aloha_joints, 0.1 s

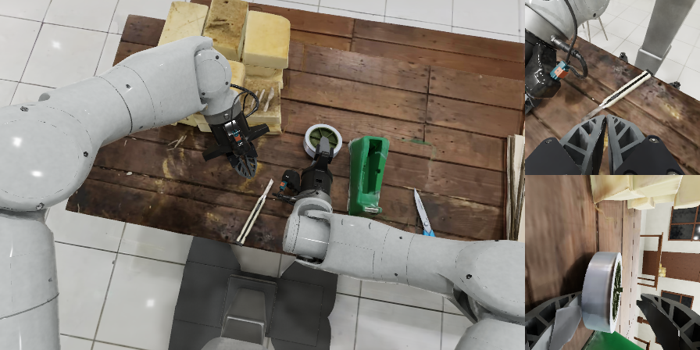R joints -12 -60 -38 -105 63 51 -64, 500 -108 48, 90 -3 -43, 43 -2 90, 60. L joints 168 75 -127 -60 -67 -40 -75, 393 56 100, -51 -39 -77, -61 79 0, 0. Camera 247 -2 763, 22 4 -98, 19 -98 0
[2.926, 1.309, -2.211, -1.043, -1.161, -0.692, -1.308, 0.00, -0.201, -1.040, -0.668, -1.836, 1.097, 0.891, -1.117, 0.76]

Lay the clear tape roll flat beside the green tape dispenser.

[2.926, 1.309, -2.211, -1.043, -1.161, -0.692, -1.308, 0.00, -0.207, -1.030, -0.665, -1.858, 1.104, 0.900, -1.143, 0.76]
